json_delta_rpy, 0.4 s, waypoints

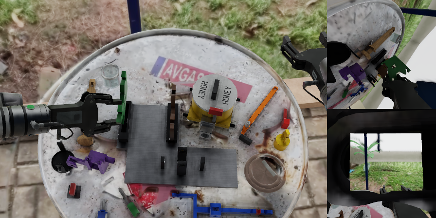R 525 -222 254, 96 16 -25, 17 -99 2, 66. L 427 152 124, 35 -85 -39, 67 -6 74, 38. Camera 12 29 846, 51 2 -86, 4 -100 0

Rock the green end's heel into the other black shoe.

{"left": {"position": {"x": -2.3, "y": 0.4, "z": -20.8}, "rotation": {"roll": -3.6, "pitch": 2.8, "yaw": 1.0}, "grip": 0.00}}
